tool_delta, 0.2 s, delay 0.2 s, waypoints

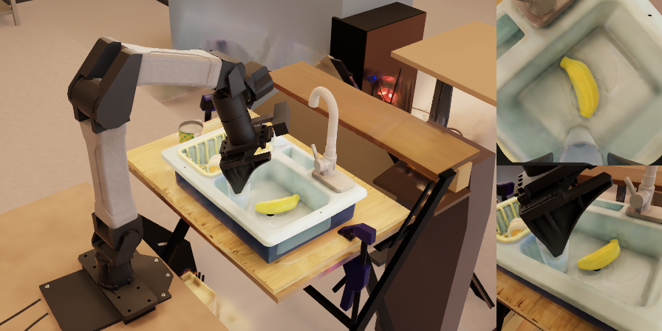R -20 734 1034, 34 94 -7, -9 -4 -100, 63. Camera 826, 0 56 83, 100 0 0

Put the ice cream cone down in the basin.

R513483435513503474499
